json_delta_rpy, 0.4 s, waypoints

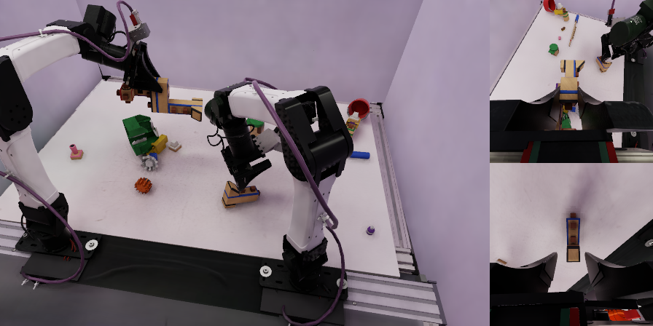R 216 -118 95, 12 -21 -97, -86 -51 0, 61. L 372 127 263, 19 -91 -37, -97 -23 8, 31. Camera -346 -219 727, 70 11 -71, 15 -99 0

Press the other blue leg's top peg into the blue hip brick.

{"right": {"position": {"x": -5.0, "y": -2.8, "z": -23.0}, "rotation": {"roll": -2.0, "pitch": 0.2, "yaw": -0.4}}, "left": {"position": {"x": 0.2, "y": 0.0, "z": 0.0}, "rotation": {"roll": 0.1, "pitch": -0.1, "yaw": -0.1}, "grip": 0.21}}
